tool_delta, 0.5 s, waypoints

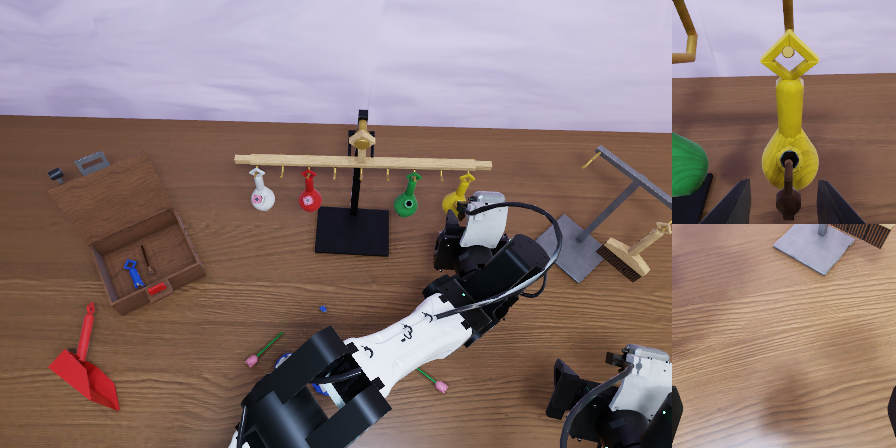R 360 665 131, 16 63 76, 98 0 -21, 96. L 216 690 385, 2 36 93, 100 3 -4, 35. Camera 849, 2 88 47, 100 -2 0

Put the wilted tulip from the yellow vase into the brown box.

R500500500500500500500 L503500503497500498470
